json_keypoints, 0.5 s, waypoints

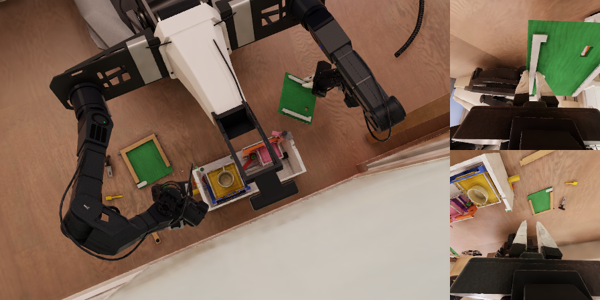R 208 -231 310, -22 -2 -98, -29 -95 8, 17. L 61 305 212, -37 -45 -81, 81 -59 -4, 11. Camera 328 -115 1494, -13 6 -99, 42 91 0
{"right": {"points": [233.9, -228.2, 426.7, 213.0, -213.1, 308.1, 202.5, -248.2, 311.2]}, "left": {"points": [105.3, 359.0, 309.8, 73.9, 295.7, 211.6, 49.0, 313.7, 212.8]}}

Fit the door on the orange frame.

{"right": {"points": [212.2, -221.3, 459.1, 188.0, -202.7, 341.5, 193.4, -240.2, 340.5]}, "left": {"points": [215.0, 251.8, 375.4, 172.7, 198.8, 275.9, 161.1, 215.0, 274.2]}}
